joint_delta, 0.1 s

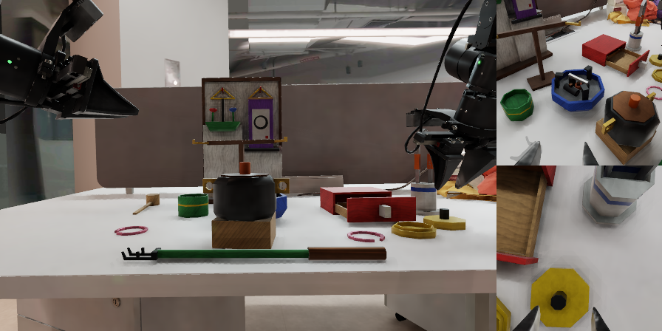R joints -5 111 81 -30 -8 -14, 470 -320 72, 46 9 -88, 19 -98 0, 34. L joints -6 76 33 25 34 13, 366 160 180, 70 -67 -26, -69 -72 0, 28. Camera -32 -14 118, 100 3 -3, 3 -100 -2

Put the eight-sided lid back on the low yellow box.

R503490483492507500499 L500500500500500500501
